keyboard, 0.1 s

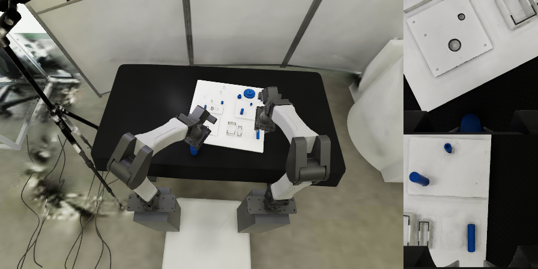R 261 876 481, 4 94 34, 99 0 -14, 33. L -39 898 421, 21 94 28, 80 1 -60, 29. Camera 955, -1 88 47, 100 1 0

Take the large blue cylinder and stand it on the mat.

R> f5 w2 x6 L> r2 s1 z15
